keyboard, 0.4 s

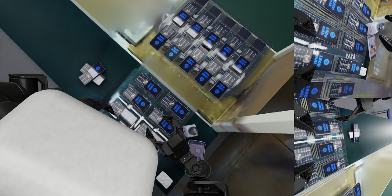R 34 721 27, -46 63 63, 80 0 59, 70. L -164 803 35, 66 66 -35, -44 -4 -90, 64. Camera 891, 0 99 17, 100 0 0

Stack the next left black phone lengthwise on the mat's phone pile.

L> a8 f3 s24 i3 e12 j2
